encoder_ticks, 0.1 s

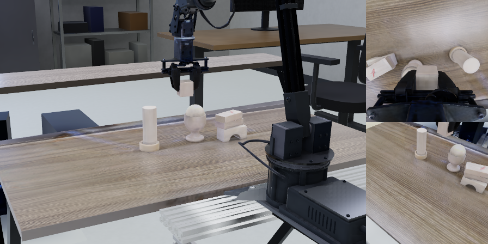R joints 1 16 0 0 76 12, 351 7 133, 0 0 -100, 21 98 0, 28. Camera -542 491 345, 85 -45 -28, -47 -88 0
2057,2231,2049,2048,2907,2183,28

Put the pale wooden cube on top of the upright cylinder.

2109,2242,2020,2050,2926,2275,18
